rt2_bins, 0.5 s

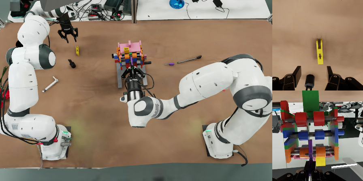R 334 23 338, 100 9 -1, -9 100 3, 9. L 690 486 113, -32 -4 -95, 16 -99 -1, 51. Camera -177 3 1172, 39 0 -92, -1 -100 0

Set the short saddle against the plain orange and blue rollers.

0 128 128 128 128 128 128 254 125 128 117 130 129 132 100
